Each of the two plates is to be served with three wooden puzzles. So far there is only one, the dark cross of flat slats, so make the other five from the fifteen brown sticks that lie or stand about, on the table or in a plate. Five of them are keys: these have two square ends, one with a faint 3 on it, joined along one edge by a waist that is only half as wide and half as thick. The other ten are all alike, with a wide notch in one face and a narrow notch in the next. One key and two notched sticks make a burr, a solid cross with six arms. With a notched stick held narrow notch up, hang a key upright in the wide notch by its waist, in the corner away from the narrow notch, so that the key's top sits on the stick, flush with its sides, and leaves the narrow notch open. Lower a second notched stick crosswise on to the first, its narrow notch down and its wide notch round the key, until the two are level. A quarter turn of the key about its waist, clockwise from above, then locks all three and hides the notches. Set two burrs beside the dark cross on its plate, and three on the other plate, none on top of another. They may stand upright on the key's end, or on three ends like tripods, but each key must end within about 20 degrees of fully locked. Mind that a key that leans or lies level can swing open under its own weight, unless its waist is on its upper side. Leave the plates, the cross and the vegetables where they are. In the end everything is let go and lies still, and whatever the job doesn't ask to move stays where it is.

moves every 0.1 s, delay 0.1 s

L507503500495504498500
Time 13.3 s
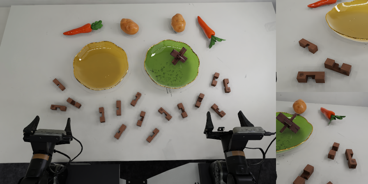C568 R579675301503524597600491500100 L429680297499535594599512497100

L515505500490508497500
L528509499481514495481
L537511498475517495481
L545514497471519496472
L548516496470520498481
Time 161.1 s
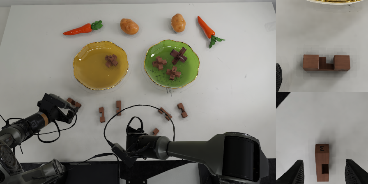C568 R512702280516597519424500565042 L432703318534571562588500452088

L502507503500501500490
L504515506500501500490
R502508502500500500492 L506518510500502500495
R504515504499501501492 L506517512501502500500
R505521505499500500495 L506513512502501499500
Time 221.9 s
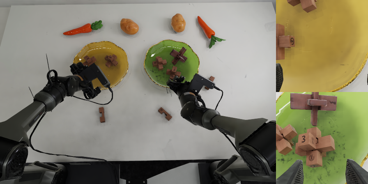C568 R553694338510560580589530466043 L458694335518589542549529418086

R580512478501520466500 L516514413470532503500
R564520490499514474500 L516519429476527500500
R548525499499508481500 L515527446482520499500
R526517503500503491500 L509521469489511499500
R511507503501500496500 L505514483493505499500
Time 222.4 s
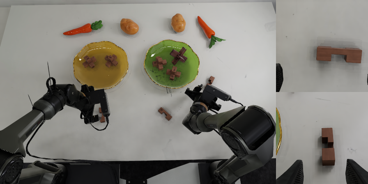C568 R577701334543551574586501449043 L463700311525596510519505402086

R503500501 L503507492495502500500
L502505494496501500500
L501505495496501500500
L501505496497501500500
L501503497
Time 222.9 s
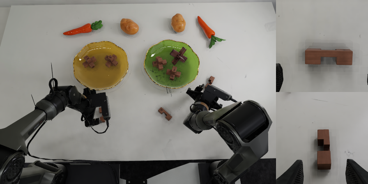C568 R578702335544550575586500449043 L464702309526596507517502401086

L501502497
L500501498
L500501498
hold
hold
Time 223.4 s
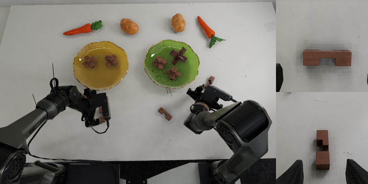C568 R578702335544549575586500449043 L464702309526596506517501401086

hold
L501508499500500500492
L502516499500501500492
R500506506501500500490 L503522500
R500511513503500501490 L503524503
R502515517503500501495 L503520504
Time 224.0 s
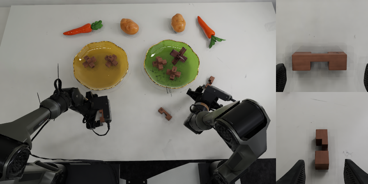C568 R579704335545549575586498449037 L465708307526597502515498401079

R501514519504499502500 L503517505
R501512517504499502500 L502512505
R501510515503499501500 L501509505
R500507512 L501504504
R500504510 L500502504
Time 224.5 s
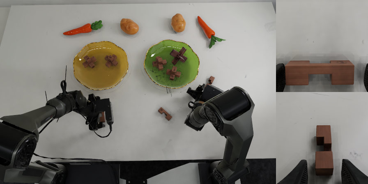C568 R581710339544548576587500450034 L466713307526597503515499401079

R499501508 L500501503502500501472
R498499507 L500501503502500501472
R497498506 L499501502502500500485
R498497505 L498501503502500500491
R498497505 L498501502501500501491
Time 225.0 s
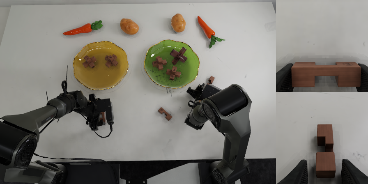C568 R581712341544548576587500450034 L466714307526596503514499401061

R498497505 L499501502501500501491
R498498504502500501474 L499501502
R499498502501500501474 L498501502
R500499501500500501487 L498501502
R500500500500500500492 L498500502
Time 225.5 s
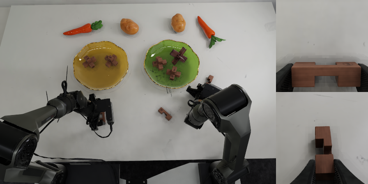C568 R581711342543547577587501450018 L466714307526596503514500401061

R499500500500500501492 L498500502
R499500500500500501492 L498501502
R498488499499499500490 L499487502
R497475498 L499473503503501502490
R477462497496489500490 L498462508512504507490
R457457496494479501490 L498455511520508512490
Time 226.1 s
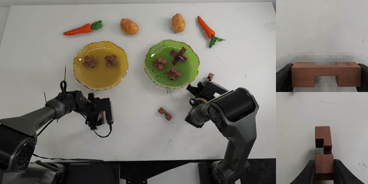C568 R579705343542547578588503452018 L465710308524597506514502401061

R440460492494470501490 L504454516528511512490
R432464489495465500490 L510453520533512511490
R432465482496464498490 L522449520535513504490
R432464478498462497490 L531444520537513498490
R432464475500461496490 L532439521536513491490
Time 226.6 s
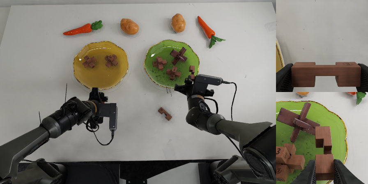C568 R555687340507551586599504490018 L469693313514591539493540409061

R431464473500461496490 L531434523536513487490
R427466479499462497490 L525430525535513484490
R423466486497462498490 L520426525534514482490
R424464487497463499490 L518426515532517483490
R425460484498462499490 L517426505530520484490
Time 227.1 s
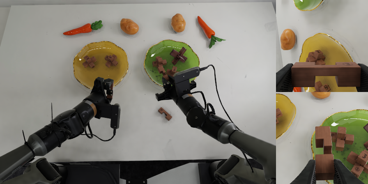C568 R523671333460553575589502546017 L480666324540556573489582443061

R431457478501462500490 L519438488526525489490
R435455474502461500490 L519449475522530493490
R449463474503467499490 L516471482514523497490
R460470476504472499490 L513489493507515499490
R477484484503483499490 L507495500503506499490
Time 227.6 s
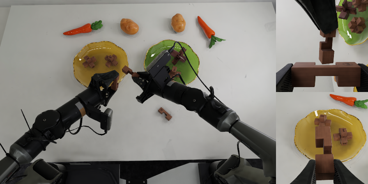C568 R501654326430550552560502580017 L487650320566532568485594471061

R488494491501491499490 L502496503
R495500495499496500490 L500496502
R496501497 L500495502
R497502498 L500495502
R497501498 L500496501
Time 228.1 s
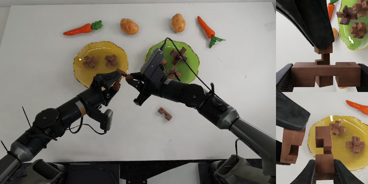C568 R497651323426549545551499586017 L488650320568531566483595473061

R498500499 L500495501
L500496501
L500496501
L501496501
L501497501
